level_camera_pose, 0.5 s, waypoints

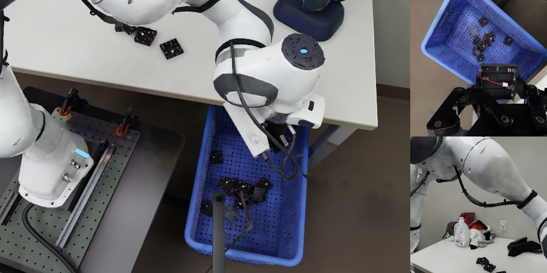R 153 717 297, 0 100 -1, -44 1 90, 58. Camera 831, 0 92 39, 100 0 0
R538679324500600499456501590058

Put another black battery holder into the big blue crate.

R540680322500600500454500589018
